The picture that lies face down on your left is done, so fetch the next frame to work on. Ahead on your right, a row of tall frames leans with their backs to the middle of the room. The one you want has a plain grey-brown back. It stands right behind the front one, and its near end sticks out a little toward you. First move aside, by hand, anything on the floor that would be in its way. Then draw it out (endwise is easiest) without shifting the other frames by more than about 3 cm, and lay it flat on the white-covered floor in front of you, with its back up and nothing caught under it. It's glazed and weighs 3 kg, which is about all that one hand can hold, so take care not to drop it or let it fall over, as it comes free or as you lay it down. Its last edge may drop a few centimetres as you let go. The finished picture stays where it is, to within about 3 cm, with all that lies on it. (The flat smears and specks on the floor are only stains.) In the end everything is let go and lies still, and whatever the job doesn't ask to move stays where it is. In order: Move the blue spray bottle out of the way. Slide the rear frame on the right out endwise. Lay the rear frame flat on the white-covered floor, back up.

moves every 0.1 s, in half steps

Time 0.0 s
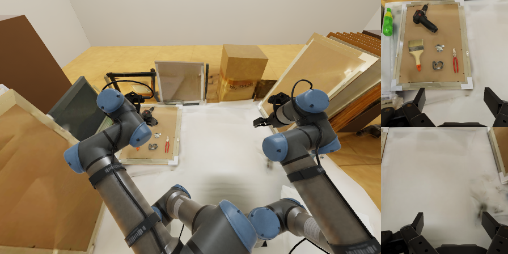C547 R593636375499587549600502499088 L440634379501587549600501495088

R508506501
R516510502500504500500
R539526505497508501500
R554536506495512502500
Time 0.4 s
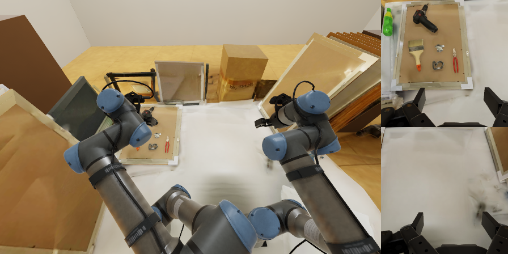C547 R597638376501588548600502495088 L440634379501587549600501495088

R583554509492518503500
R597564510492522503500
R615576513492526503500
R622580513492526503500
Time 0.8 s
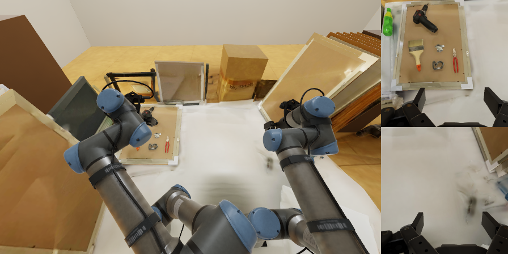C547 R615650377505590543598503482088 L440634379501587549600501495088

R628584514491526505500
R629584512491526505500
R626584513491526505500
R626584513490528505500
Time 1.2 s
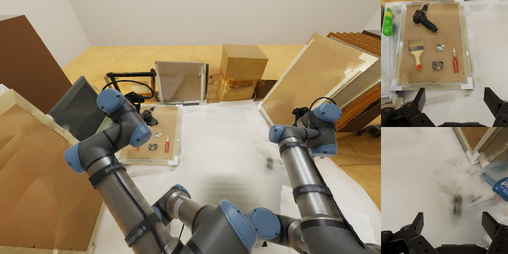C547 R638665380509592537594505465088 L440634379501587549600501495088

R626584513490528505500
R628580514492528503500
R628580514492526503500
R628580514492526503500
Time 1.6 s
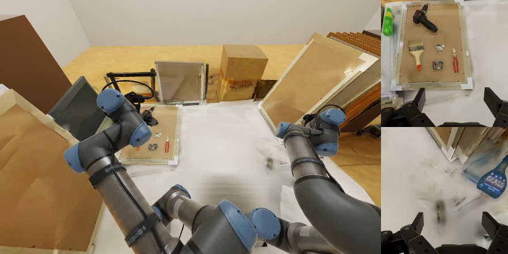C547 R658678382512594531587505451088 L440634379501587549600501495088

R628582514490528505500
R626582513491528505500
R628582514491528505500
R628582514492528503500
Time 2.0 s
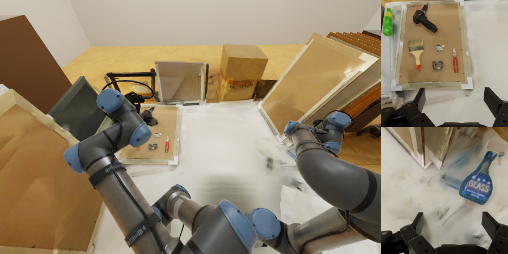C547 R684694384514596522576504435088 L440634379501587549600501495088

R627582516490528503500
R626582513490528505500
R622578513491526505500
R614576510491524505500
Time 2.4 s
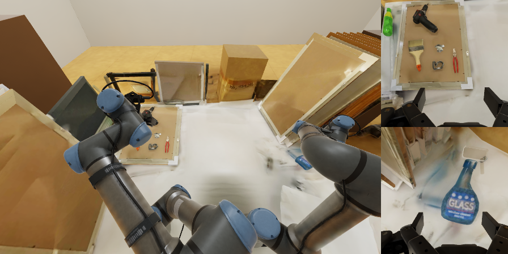C547 R706708387514598514564502423088 L440634379501587549600501495088

R593562509495520502500
R579552507495516502500
R550534505497512501500
R535524503497508501500
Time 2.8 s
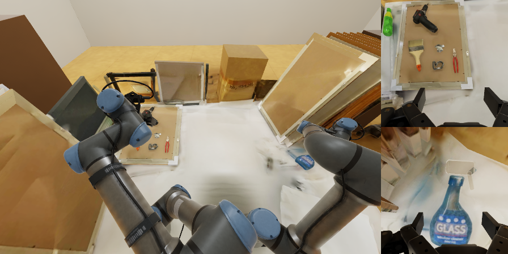C547 R719717388514598510556500417088 L440634379501587549600501495088

R513512501
R508506501
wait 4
R503506499500502500500
R504514500500506500500
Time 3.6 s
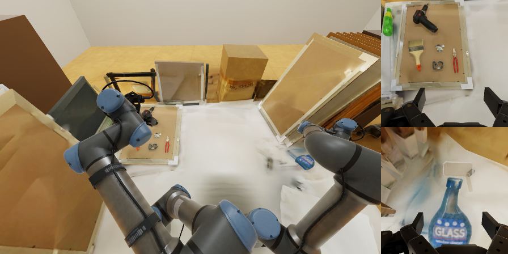C547 R720718388514598510555500416088 L440634379501587549600501495088

R508534501500510500500
R511548504500512500500
R511564504500508500500
R511570504
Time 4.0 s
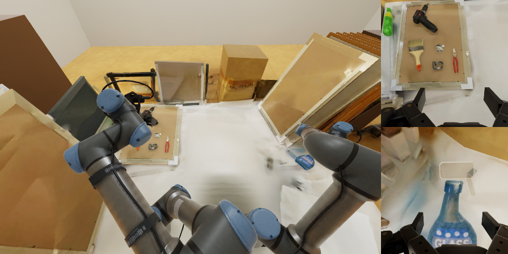C547 R722727389515598509550500413088 L440634379501587549600501495088

R511570504
R509566504
R506546502
R504532501
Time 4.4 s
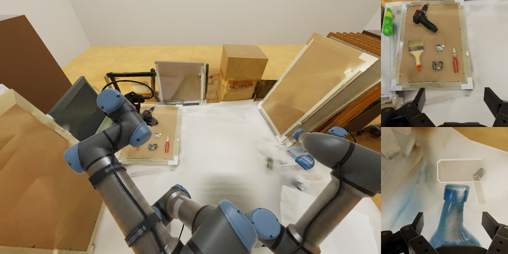C547 R724737390515598509550500413088 L440634379501587549600501495088

R502514501500500500460
R500506500500500500460
R500496500500500500460
R500496500500500500460
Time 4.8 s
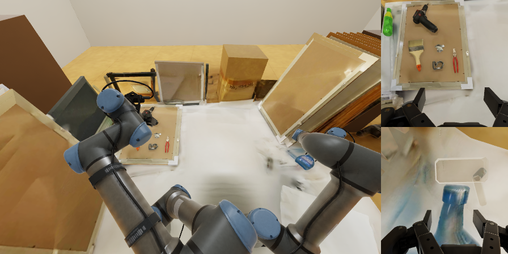C547 R724738390515598509550500413065 L440634379501587549600501495088

R500494500500500500460
R500494500500500500460
R500494500500500500460
R499494502
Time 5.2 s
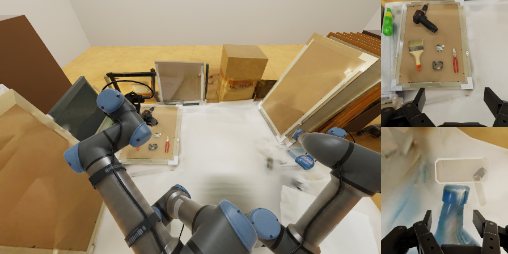C547 R724738390515599508550500413065 L440634379501587549600501495088

R501494503
R501494503
R501494503
R500494500
R500494500
R500496500
hold
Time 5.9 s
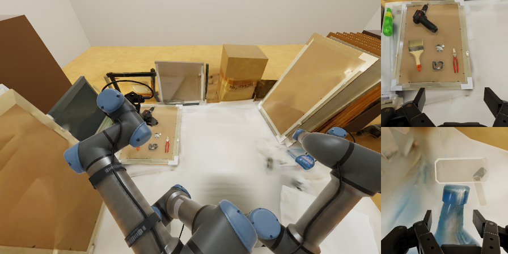C547 R724738390515599508550500413065 L440634379501587549600501495088

hold
R500488500
R499480502
R500456500
R502438501
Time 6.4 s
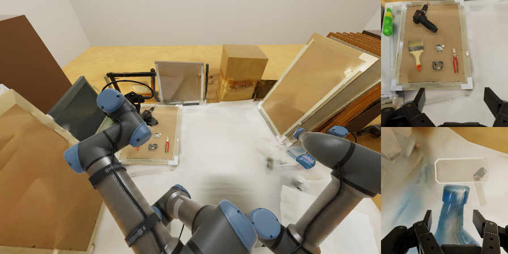C547 R724733390515599508550500413065 L440634379501587549600501495088

R506428491500488500490
R509434482500478500490
R515456467500462500490
R518474460500456500490
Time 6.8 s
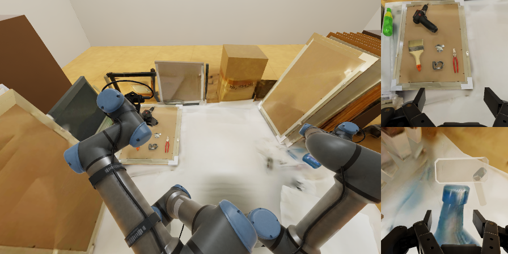C547 R726723386513599510562500422065 L440634379501587549600501495088

R523492447500442500490
R524496439500434500490
R526498433502430501490
R526498435502430501490
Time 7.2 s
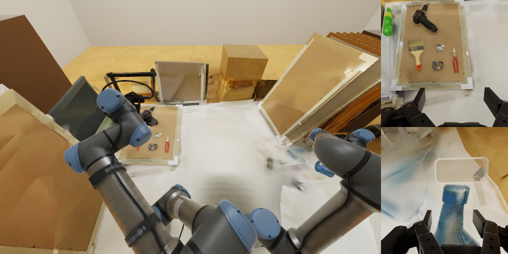C547 R730723375508599515588500453065 L440634379501587549600501495088

R522506444500442500490
R519510456500450500490
R514538469500466500490
R511558477500474500490
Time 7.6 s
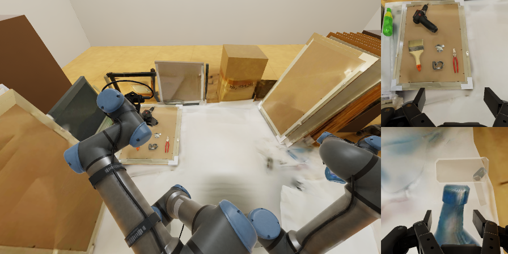C547 R733726367503598517598500480065 L440634379501587549600501495088

R504566489500488500490
R500558496
R498542499
R500534500
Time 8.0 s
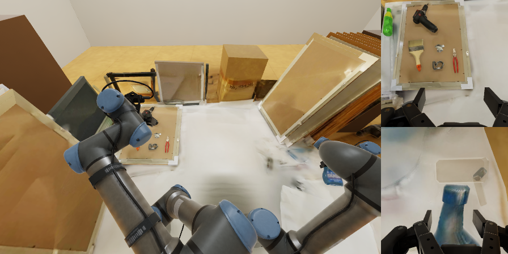C547 R734735366503598517599500484065 L440634379501587549600501495088

R500522500
R500518500
R498510499
R498508499
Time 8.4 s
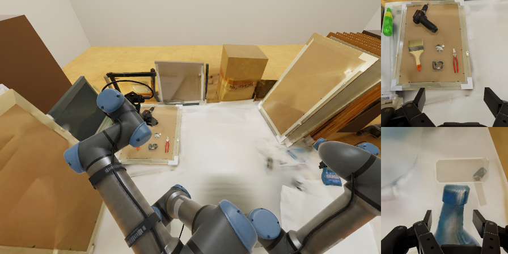C547 R734737367503598517599500484065 L440634379501587549600501495088

R498504499
hold
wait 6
R500500500500500500523
R500500500500500500523
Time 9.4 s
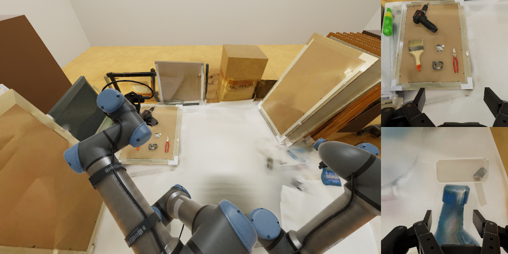C547 R734737366503598517599500484065 L440634379501587549600501495088

R500498500500500500523
R500498500500500500517
hold
hold
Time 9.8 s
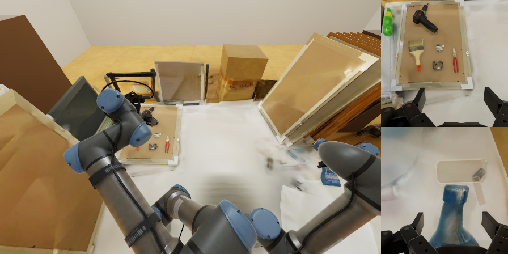C547 R733737366503598517599500484088 L440634379501587549600501495088

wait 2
R502488501
R502478501
R502452501
R500434500
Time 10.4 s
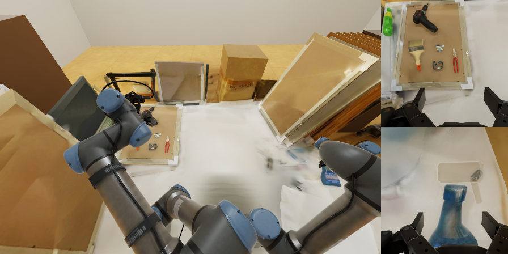C547 R733732366502599517599500484088 L440634379501587549600501495088

R502402501
R501386503
R505368510511502500500
R506364517521502502500
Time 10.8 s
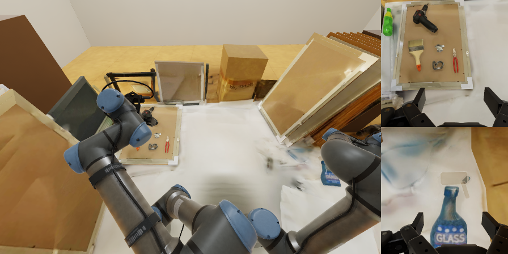C547 R733715367502598518599501484088 L440634379501587549600501495088

R510358530539504505500
R512356539547504506500
R513354548560506506500
R516352553564506506500
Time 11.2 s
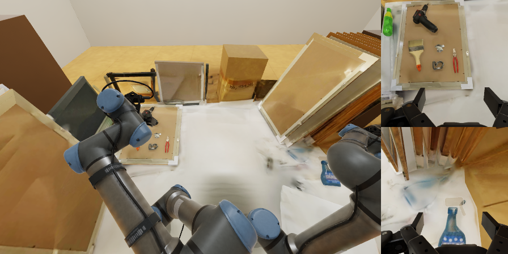C547 R736687375500587549598510482088 L440634379501587549600501495088

R517352554570506508500
R517352554568506507500
R517354554568506507500
R517358554568506507500
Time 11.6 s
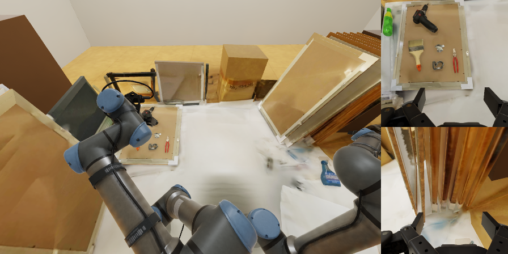C547 R738660385499559581597522486088 L440634379501587549600501495088

R518362552566506507500
R515366549564506508500
R513378544557504507500
R512390539553504508500
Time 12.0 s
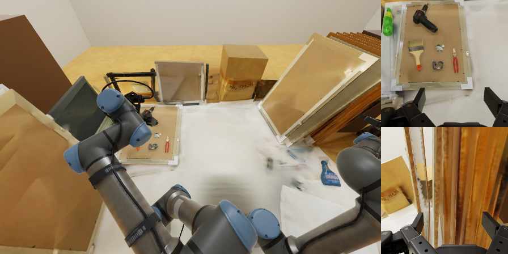C547 R741636393500523597595530493088 L440634379501587549600501495088

R513400537549504506500
R513404537547504506500
R512414535543502504500
R510422530539502505500
